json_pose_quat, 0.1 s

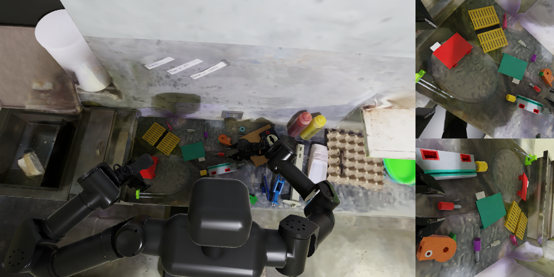R 417 -68 52, 2 77 -64, 100 1 4, 32. L 233 312 219, 28 -23 -93, -78 -62 -8, 107. Camera 37 29 1284, 34 2 -94, 8 -100 1
{"right": {"position": [0.417, -0.068, 0.052], "rotation": [0.289, -0.632, -0.648, -0.311], "gripper": 0.032}, "left": {"position": [0.233, 0.312, 0.219], "rotation": [0.044, 0.881, -0.435, 0.179], "gripper": 0.107}}

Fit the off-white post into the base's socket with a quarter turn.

{"right": {"position": [0.430, -0.096, 0.057], "rotation": [0.229, -0.595, -0.700, -0.322], "gripper": 0.033}, "left": {"rotation": [0.045, 0.881, -0.435, 0.179]}}
